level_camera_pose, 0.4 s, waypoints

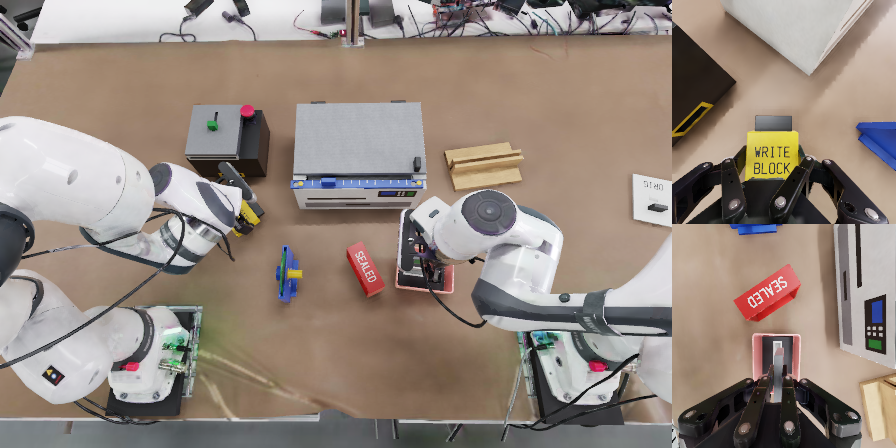R 196 797 182, -2 100 4, 12 -3 99, 12. L -285 903 328, 17 97 15, 64 0 -77, 72. Camera 938, -2 95 32, 100 2 0
R549699295498600504512497599012 L429726332517597515564500423072

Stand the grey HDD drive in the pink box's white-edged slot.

R549701294499600499512501599000 L430730334518597515564500423032
